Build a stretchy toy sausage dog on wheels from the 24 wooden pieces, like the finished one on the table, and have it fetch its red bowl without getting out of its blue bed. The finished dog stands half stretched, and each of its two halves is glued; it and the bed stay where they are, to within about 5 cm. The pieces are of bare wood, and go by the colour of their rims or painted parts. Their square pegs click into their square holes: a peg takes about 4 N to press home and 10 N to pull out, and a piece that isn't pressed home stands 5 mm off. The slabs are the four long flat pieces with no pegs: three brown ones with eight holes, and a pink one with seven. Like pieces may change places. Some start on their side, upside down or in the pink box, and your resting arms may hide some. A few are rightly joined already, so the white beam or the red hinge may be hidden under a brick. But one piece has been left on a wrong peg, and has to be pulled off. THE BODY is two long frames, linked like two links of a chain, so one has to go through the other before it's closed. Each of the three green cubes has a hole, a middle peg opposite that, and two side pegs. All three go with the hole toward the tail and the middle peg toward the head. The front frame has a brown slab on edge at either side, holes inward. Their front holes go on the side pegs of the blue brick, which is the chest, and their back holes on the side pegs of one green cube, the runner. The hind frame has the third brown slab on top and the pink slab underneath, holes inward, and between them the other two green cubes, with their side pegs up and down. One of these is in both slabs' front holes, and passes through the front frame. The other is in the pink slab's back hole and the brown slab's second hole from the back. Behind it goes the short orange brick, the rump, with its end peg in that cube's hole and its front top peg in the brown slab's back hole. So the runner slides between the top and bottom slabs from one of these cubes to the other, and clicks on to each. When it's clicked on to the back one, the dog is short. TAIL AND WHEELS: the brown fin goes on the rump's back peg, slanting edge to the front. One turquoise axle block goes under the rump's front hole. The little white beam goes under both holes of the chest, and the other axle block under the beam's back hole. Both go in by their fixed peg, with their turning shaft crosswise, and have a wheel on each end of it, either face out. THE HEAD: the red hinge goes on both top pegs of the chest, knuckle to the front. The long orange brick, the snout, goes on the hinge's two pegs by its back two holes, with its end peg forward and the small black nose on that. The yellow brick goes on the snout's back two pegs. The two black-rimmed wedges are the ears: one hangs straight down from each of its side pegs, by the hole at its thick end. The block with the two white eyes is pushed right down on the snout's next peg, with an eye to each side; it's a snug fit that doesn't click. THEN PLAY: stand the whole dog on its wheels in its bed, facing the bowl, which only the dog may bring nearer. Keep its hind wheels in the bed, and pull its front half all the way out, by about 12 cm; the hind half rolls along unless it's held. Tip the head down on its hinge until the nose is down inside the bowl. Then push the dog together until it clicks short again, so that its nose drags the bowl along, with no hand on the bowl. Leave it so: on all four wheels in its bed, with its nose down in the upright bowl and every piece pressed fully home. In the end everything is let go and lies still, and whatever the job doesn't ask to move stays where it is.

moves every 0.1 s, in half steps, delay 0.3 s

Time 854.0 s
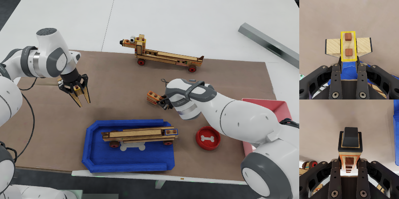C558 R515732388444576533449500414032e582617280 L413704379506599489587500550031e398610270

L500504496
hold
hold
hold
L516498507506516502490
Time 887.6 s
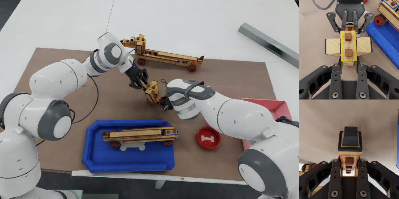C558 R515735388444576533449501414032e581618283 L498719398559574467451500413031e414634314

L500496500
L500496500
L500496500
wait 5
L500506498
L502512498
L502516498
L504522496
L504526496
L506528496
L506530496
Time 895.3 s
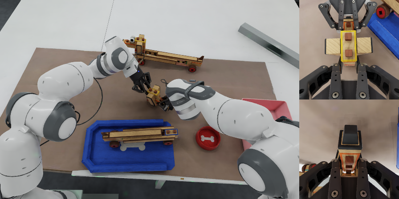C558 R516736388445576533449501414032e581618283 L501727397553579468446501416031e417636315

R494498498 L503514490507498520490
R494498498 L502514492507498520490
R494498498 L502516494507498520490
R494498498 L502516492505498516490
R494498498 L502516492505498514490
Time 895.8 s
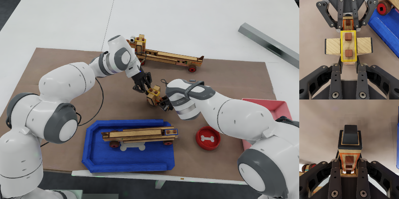C558 R516736388445576533449501414032e581618283 L501727397548583470445501416031e419636314

R494498498 L502516492503496510490
R494498498 L502516492502496508490
R494498498 L502516492500496508490
R494498498 L502516492500496508490
R494498498 L502516492500498508490
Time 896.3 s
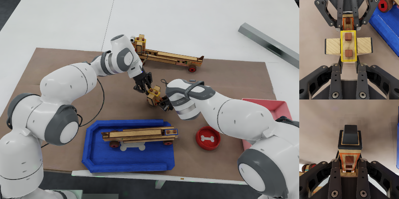C558 R516736388445576533449501414032e581618283 L501727397543586472445500416031e420635313

R494498498 L502516492500498508490
R494498498 L502516492500498508490
R494498498 L502516492500498508490
R494498498 L500504498500498502490
R494498498 L498492502498500498490
R494498498 L496490502498500496490
R494498498 L496488502496500492490
R494498498 L496488502491500488490
R494498498 L496488502489500483490
R494498498 L496488502487500481490
R496498498 L496488502487500481490
R496498498 L496488502489500487490
R496498498 L496488502493502490490
R496498498 L496486502494502494490
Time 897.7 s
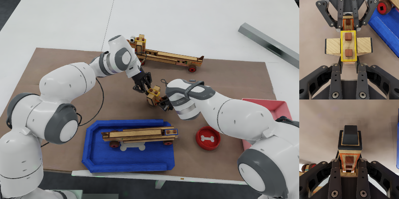C558 R516736388444576533449501414032e581618283 L501727397547583470446501416031e419636313

R496498498 L496486502496502494490
L496486502496502494490
L496486502496502494490
L496486502
L498486504
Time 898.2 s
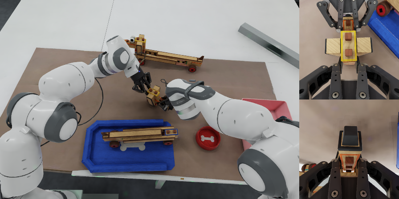C558 R516736388444576533449501414032e581618283 L501727397550581469446501416031e418636315

L500488504
L502488506
R504500502 L502488506
R504500502 L502488504
R504502500 L502490504
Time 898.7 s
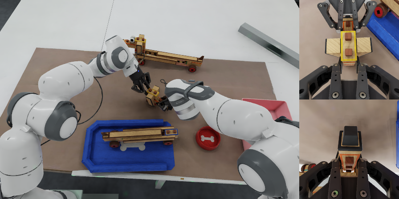C558 R515735388444576533449500414032e580618283 L500727397551579466445499416031e417637316

R504502498 L502492502
R504504498 L502494502
R504504496 L502494500
R504504496 L502494500
R504504496 L502496500
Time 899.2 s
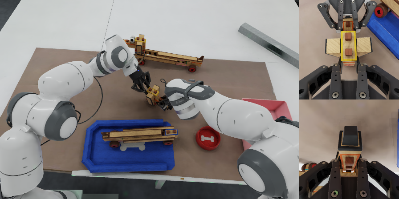C558 R515735389444576533449500414032e580618283 L500726397551579466445500417031e417637316

R504506496 L502496498
R504506496 L500502496
R504506494 L500508494498498502490
R504506494 L500508492
R504506494 L500508492498498502519
R504506494 L498508494498498502519
R504506494 L498508494498498502519
R504504496 L498512492498500502514
L493522488
L493526486494500504500
L493526486494500504500
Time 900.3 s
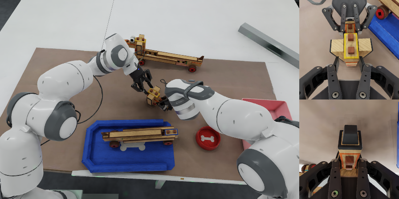C558 R515736388444576533449500414032e580618283 L501724398553578467445502416049e417637316

L493520490
L496514494
L498508500
L498502502
hold
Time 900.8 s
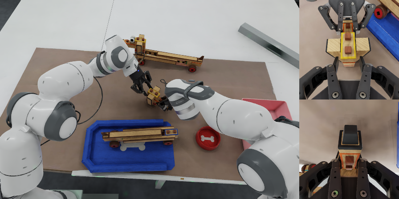C558 R515736388444576533449500414032e580618283 L500726397552578465445500417050e417637316

L494500504
L490500507
L492500506
L492498506
L494498504
L496498504
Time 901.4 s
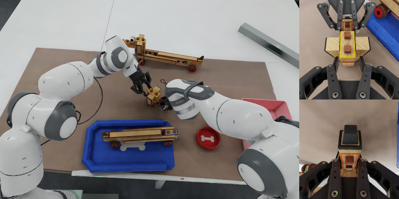C558 R515736388444576533449500414032e580618283 L500727396552578465446499416050e417637316

L496498504
L496498504
L496498504
L498498504
L498500502
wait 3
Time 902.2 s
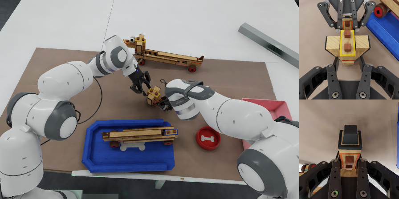C558 R515736388444576533449500414032e580618283 L499727397551578465445499416050e417637316

hold
hold
hold
hold
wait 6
L486478509
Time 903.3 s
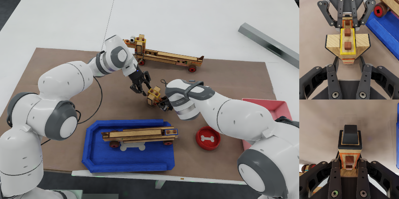C558 R515736388445576533449500414032e580618283 L499727397551579465445499416050e417638316

L473458518
L471450522500488504500
L471450520499476510500
L480458507497464516500
L490464497495458520500
L495474490497454524500
L497480484497452524500
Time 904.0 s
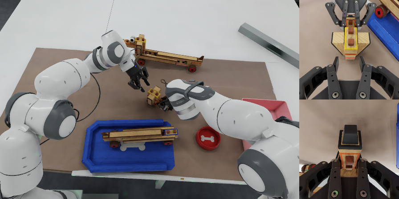C558 R515736388445576533449500414032e580618283 L496721401552579467450497414050e416637316

L497484480497452524460
L495486478497452524460
L493488478497450524460
L493488478499450524467
L493488478499450524482
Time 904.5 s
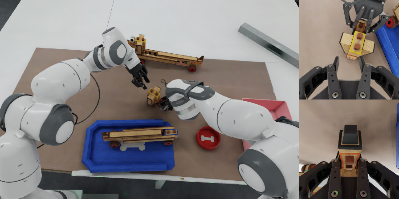C558 R515736388445576533449500414032e580618283 L497717402549584476473489404050e417632311

L493486478499450522491
L493484480497450522500
L493484480497450522500
L495486480497450522500
L499488480499450520500
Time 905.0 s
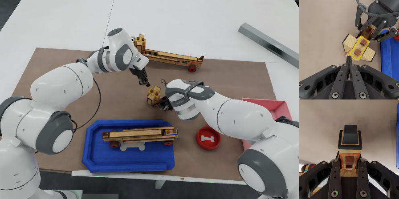C558 R515736388445576533449500414032e580618283 L499715401539591488506484401001e420628304

L501490480499452520499
L503490478499452520499
L503490478499452520499
L505490480499450520499
L505488482499452520499
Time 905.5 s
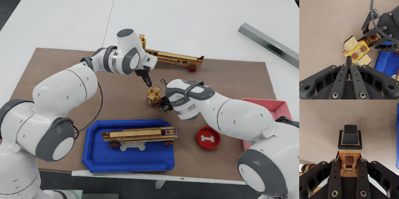C558 R515736388444576533449500414032e580618283 L501713399529595495534484407001e423626300

L507488484497452520499
L507488486495452520499
L509490489495452520499
L510496493497452522499
L512502497497452522499
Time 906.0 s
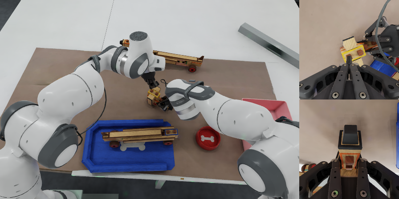C558 R515736388444576533449500414032e580618283 L503713396517599500562489422001e426626297

L512512501499464516499
L508518506499476512499
L504522506500484508499
L500522506500488506499
L498514504500490504499
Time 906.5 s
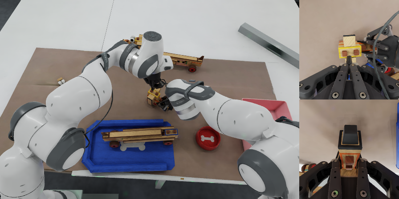C558 R515736388444576533449500414032e581618283 L506711392503600500583497444001e431628297

L498506502500494502499
hold
hold
hold
hold
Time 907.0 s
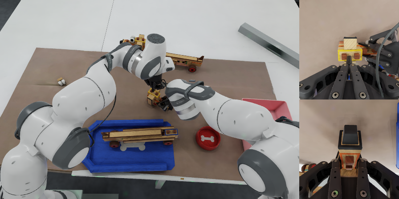C558 R515736388444576533449500414032e581618283 L506715393501600499586499448001e433630299

hold
hold
hold
hold
hold
hold
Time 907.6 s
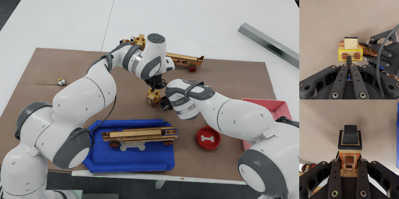C558 R515735388444576533449500414032e581618283 L506714393500600500586499449001e434630298

L500508500500498502499
L500514500
L500514500
L500516502
L500516502
L500514502
L500516504
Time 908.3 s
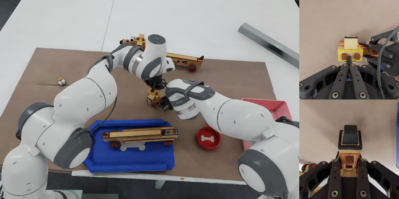C558 R515735388444576533449500414032e581618283 L506716393500600499587500450001e434631298

L500500500500500500499
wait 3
L500504500
L500508500
L498512498498500502499
L498514496
L498514496
L498514498
L498512498
L498512498
L498512498
L500512498
L500510498
L500510498
L500510498
L500510498
L502508498
L502506498
L504506496
L508506496
L508508494
L510508493
L510508493
L510508493
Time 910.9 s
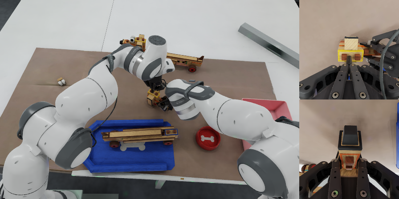C558 R515736388444576533449500414032e580618283 L505717393499600498587500450001e435631299

L510506493
L510506493
L508500498
L506498498
L506498498
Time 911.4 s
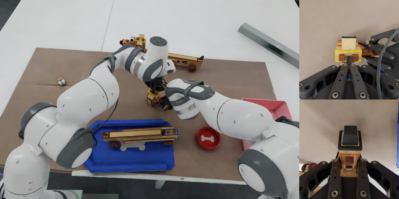C558 R515735388444576533449500414032e580618283 L506718392498600498587501450000e435632299

L506498498
L506498498
L506498498
L504498498
L504498498
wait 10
L500502504
L498506508
L498508508
L498510508
L498516508
L498522506498500502499
L496524506
L496528504
L494528504
L496528504
L496528504
L496528504
L496526504
L496526504
L496526504
L496526504
L496526504
L496526504
L496516502
L494508502
L494508504
L492508506
L492510506
L492512506
L492514506
L494516506
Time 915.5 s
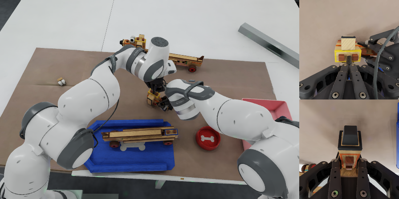C558 R515736388445576533449500414032e580618283 L507718391498600498587501450000e436632299

L494518504
L494520504
L494520504
L496520502
L496520502
L496520502
L496520502
L496520502
L496520502
L496520502
L496520502
L496520502
L498508502
R500500500 L500494500
L500486500
L500476500
L500460500
L498446500
R500504498500500500520 L494454502
R502506498498500500520 L490466505
R502506496498500500520 L486478503
R502506498498500500515 L484486503
